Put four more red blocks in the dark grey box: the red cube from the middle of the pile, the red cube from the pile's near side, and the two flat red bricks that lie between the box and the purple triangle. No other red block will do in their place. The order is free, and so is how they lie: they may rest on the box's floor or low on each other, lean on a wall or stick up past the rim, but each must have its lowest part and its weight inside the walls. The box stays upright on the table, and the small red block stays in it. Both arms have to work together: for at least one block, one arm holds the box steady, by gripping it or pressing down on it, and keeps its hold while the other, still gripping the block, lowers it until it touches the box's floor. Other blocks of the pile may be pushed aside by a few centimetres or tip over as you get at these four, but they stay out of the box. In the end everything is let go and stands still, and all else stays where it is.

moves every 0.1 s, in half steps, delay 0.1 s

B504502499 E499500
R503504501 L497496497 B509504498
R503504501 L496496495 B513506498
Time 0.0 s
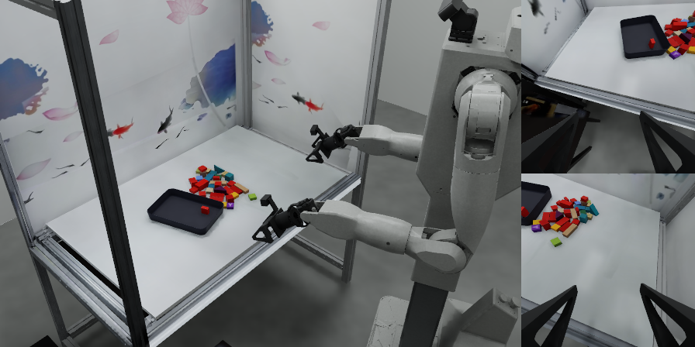C534 R554787708431562537536486592089e690755643 L499787579426563525542514590089e639756525 E500549

L497496497 B517507497
L497496497 B518508497
B519508497
B519508497
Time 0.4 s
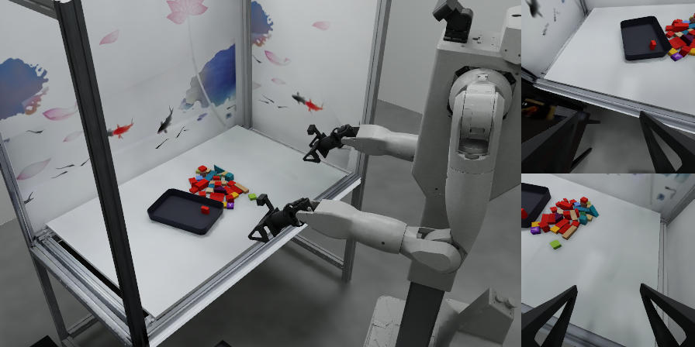C534 R550787708431562537537486592089e686755643 L494787580426563526543514589089e635756525 E500549

B519508497
B518508497
B518508497
B518508496
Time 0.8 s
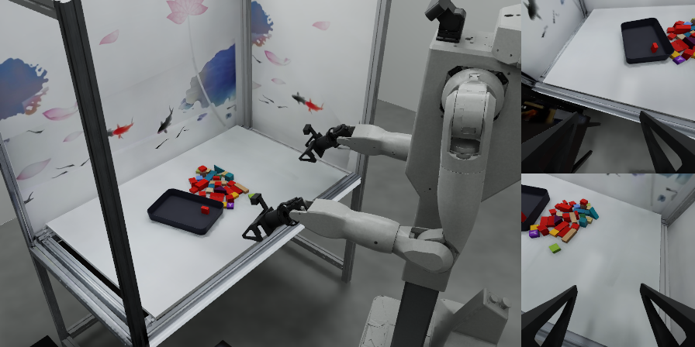C534 R546787709432562538538486592089e682755643 L489787581427563526543514589089e630756525 E500549

B518508496
B518508497
B518508497
B518508497
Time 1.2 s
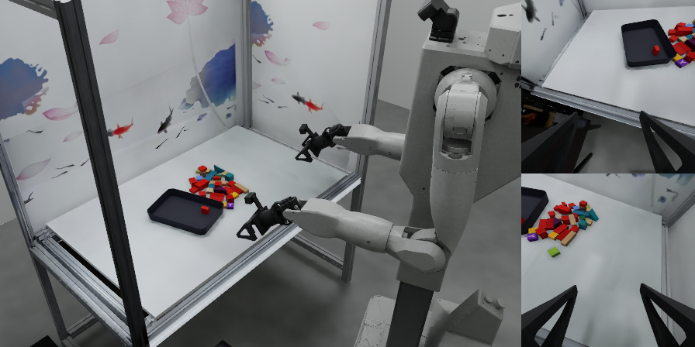C534 R542787710432562538538486591089e677755643 L484787582427563526544514589089e625756525 E500549

B519509497
B519509497
B519509497
B518508497
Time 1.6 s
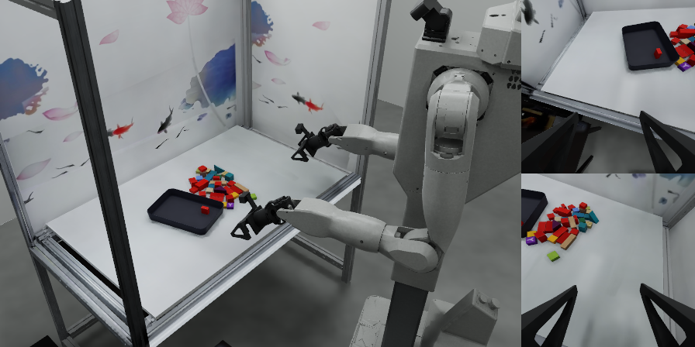C534 R538787711432562539539486591089e673755642 L480787584427563527545514588089e619756525 E500549

B518508497
B518508497
B518508496
B518508496
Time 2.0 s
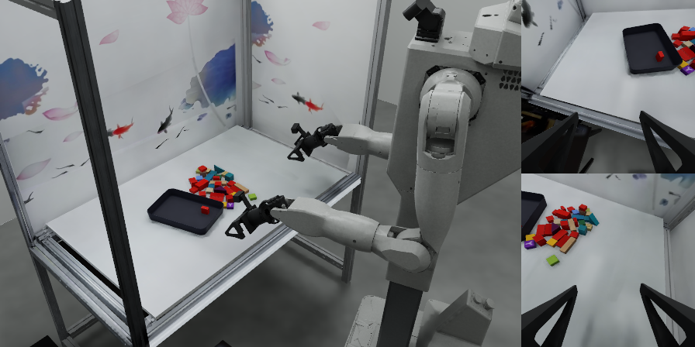C534 R534787711432562539539486591089e668755642 L475787585427563527545514588089e614756526 E500549

B518508497
B518508497
B518508497
B519509497
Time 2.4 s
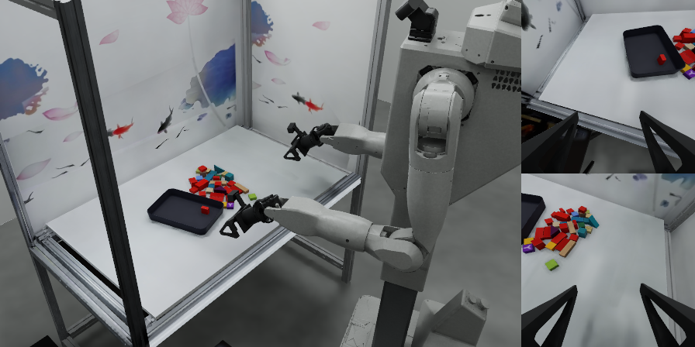C534 R530787712433562540540486591089e664755642 L470787586427563528546514588089e609756526 E500549

B519509497
B519509497
B519508497
B518508497
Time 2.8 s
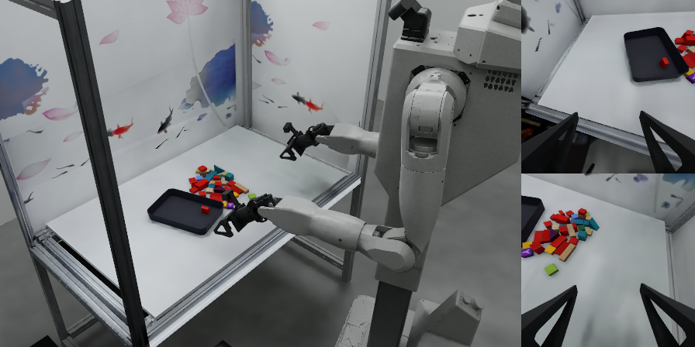C534 R526787713433562540541486590089e659755642 L465787587427563528546514588089e604756526 E500549

B518508497
B518508497
B518508496
B518508496
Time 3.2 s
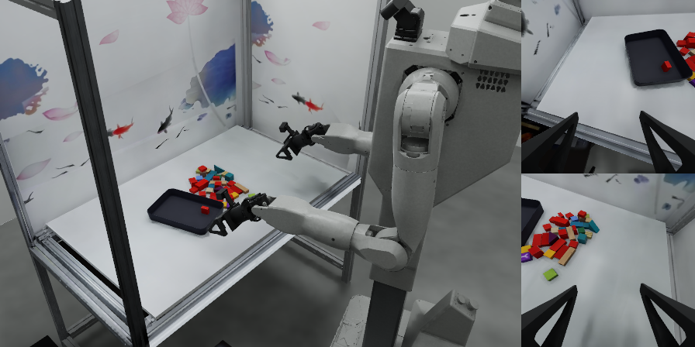C534 R521787714433562541541486590089e654755642 L460787589428563529547514587089e598756527 E500549

B518508497
B518509497
B518509497
B518509497
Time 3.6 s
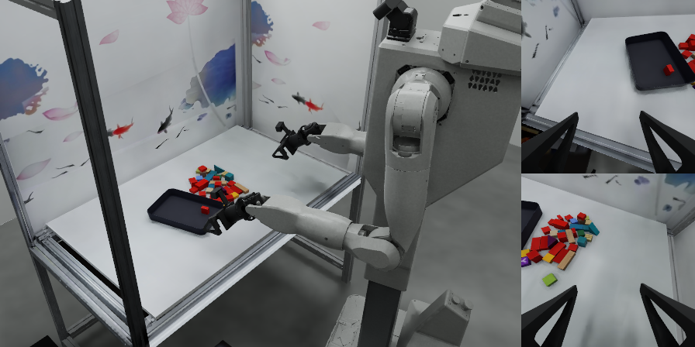C534 R518787715434563541542486590089e651755642 L456787590428563529547514587089e593756527 E500549

B518508497
B519508497
B519508497
B519508497
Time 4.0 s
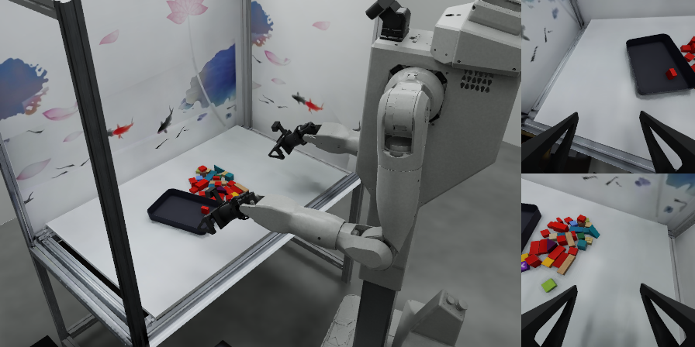C534 R514787716434563541542486589089e646755642 L451787591428563530548514587089e588756528 E500549

B518508497
B518508496
B518508496
B518509497
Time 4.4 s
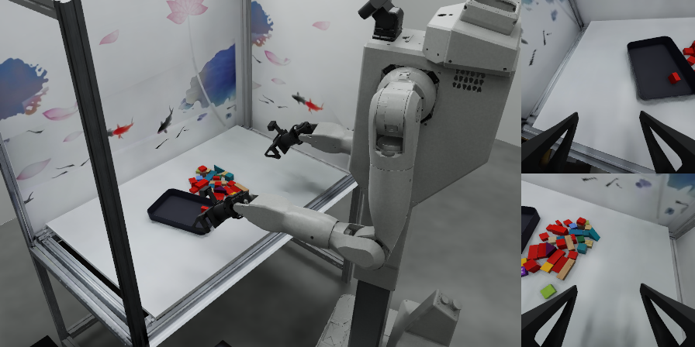C534 R510787717434563542543486589089e642755643 L446787593428563530549514586089e583756528 E500549

B518509497
B518509497
B518508497
B519508497
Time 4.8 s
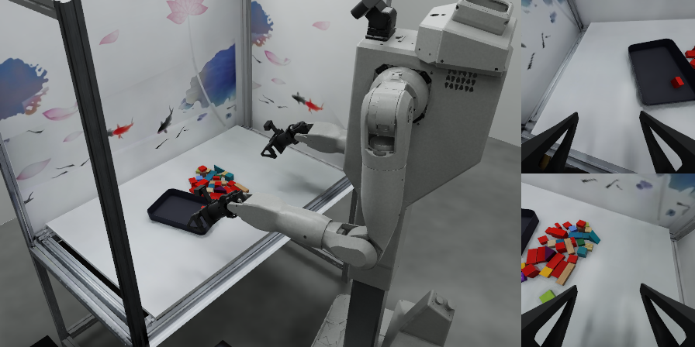C534 R506787718434563542543486589089e637755643 L441787594428563531549514586089e578756529 E500549

B519508497
B519508496
B518508496
B518508497
